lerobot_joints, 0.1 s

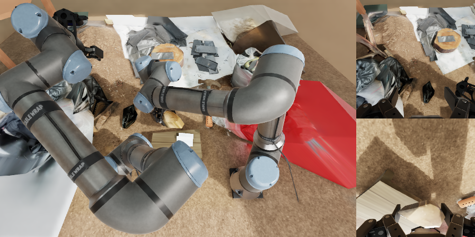R joints -27 -109 -98 -91 101 12, 280 58 112, -38 -33 -87, 73 -68 -6, 78. L joints -45 -54 -110 -85 69 42, 380 360 416, 48 -3 -88, -2 -100 2, 88. Camera -194 39 1002, 48 -2 -88, -1 -100 2
{"right_j1.pos": -27.3, "right_j2.pos": -109.0, "right_j3.pos": -98.0, "right_j4.pos": -91.2, "right_j5.pos": 100.9, "right_j6.pos": 11.7, "right_grip.pos": 89, "left_j1.pos": -45.4, "left_j2.pos": -53.7, "left_j3.pos": -110.4, "left_j4.pos": -85.4, "left_j5.pos": 69.1, "left_j6.pos": 41.7, "left_grip.pos": 100}

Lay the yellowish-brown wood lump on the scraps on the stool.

{"right_j1.pos": -22.7, "right_j2.pos": -99.3, "right_j3.pos": -109.0, "right_j4.pos": -89.1, "right_j5.pos": 103.1, "right_j6.pos": 15.8, "right_grip.pos": 63, "left_j1.pos": -45.4, "left_j2.pos": -53.7, "left_j3.pos": -110.4, "left_j4.pos": -85.4, "left_j5.pos": 69.1, "left_j6.pos": 41.7, "left_grip.pos": 100}
